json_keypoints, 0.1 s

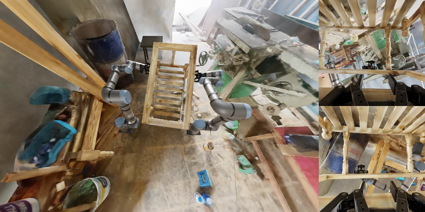R 486 -349 636, 6 96 -26, -92 -5 -39, 55. L 578 82 655, -3 -97 -25, 92 -13 38, 57. Camera -329 -19 1390, 49 2 -87, 3 -100 -1
{"right": {"points": [478.3, -464.5, 666.8, 520.3, -347.1, 650.4, 451.4, -350.6, 620.8]}, "left": {"points": [582.0, 197.7, 685.4, 613.9, 76.7, 670.0, 543.0, 86.5, 640.5]}}

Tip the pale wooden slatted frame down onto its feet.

{"right": {"points": [481.6, -463.2, 658.9, 530.1, -348.0, 644.6, 460.4, -347.3, 614.7]}, "left": {"points": [590.0, 194.9, 684.2, 621.8, 73.9, 668.8, 550.7, 83.6, 639.7]}}
